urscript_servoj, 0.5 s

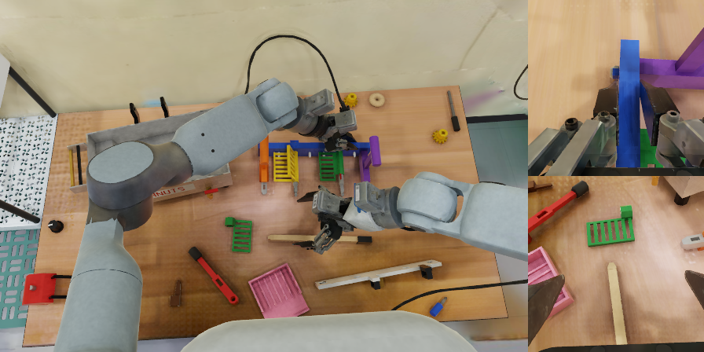R joints 21 24 -89 118 55 -13 -20, 339 -58 107, 12 70 -70, 98 -19 -2, 99. L joints -7 -85 66 -50 -49 16 41, 548 -230 52, 0 -71 -70, -100 0 0, 17. Camera 101 26 965, 38 -2 -92, -6 -100 0
servoj([0.3746, 0.4151, -1.5563, 2.0627, 0.9606, -0.2182, -0.3444]) # right
rq_move(7) # right
servoj([-0.1271, -1.4891, 1.1545, -0.8705, -0.8555, 0.2778, 0.7146]) # left
rq_move(213) # left

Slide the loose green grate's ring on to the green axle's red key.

servoj([0.2186, 0.6568, -1.5621, 1.9180, 0.9158, -0.0960, -0.2235]) # right
rq_move(4) # right
rq_move(255) # left
